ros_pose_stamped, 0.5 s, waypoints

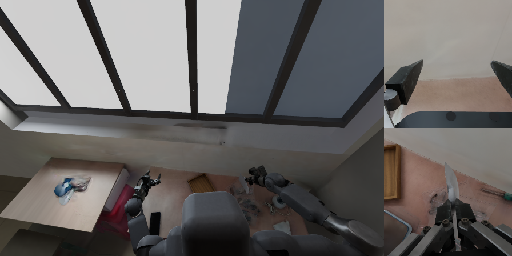R 459 -329 212, 48 23 -85, 41 -91 -1, 8. L 541 336 224, 93 -26 -27, -27 -96 0, 88. Camera -78 39 1299, 71 1 -71, -3 -100 -3
right_pose: {position: {x: 0.4594, y: -0.3293, z: 0.2121}, orientation: {x: -0.939, y: -0.202, z: -0.269, w: 0.062}}
right_gripper: {position: 0.0084}
left_pose: {position: {x: 0.5405, y: 0.3363, z: 0.2235}, orientation: {x: 0.790, y: -0.109, z: 0.599, w: 0.081}}
left_gripper: {position: 0.0882}

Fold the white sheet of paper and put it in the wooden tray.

right_pose: {position: {x: 0.4644, y: -0.2770, z: 0.2119}, orientation: {x: -0.940, y: -0.205, z: -0.265, w: 0.059}}
right_gripper: {position: 0.0000}
